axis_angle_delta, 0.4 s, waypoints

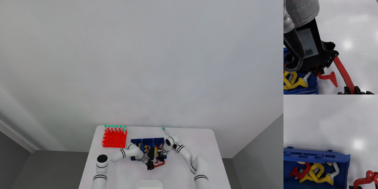R 388 -95 69, -3 20 -98, -99 -12 0, 7. L 329 -40 73, -6 -44 -90, -99 14 0, 12. Camera -58 28 1317, 68 1 -73, -1 -100 -2

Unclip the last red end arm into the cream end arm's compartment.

right position: 0.8 -0.4 0.2; rotation: 0.05 -0.37 -0.93 0.9; gripper: 0.0
left position: 0.1 0.1 0.0; rotation: -0.02 -0.99 0.11 0.3; gripper: 0.0
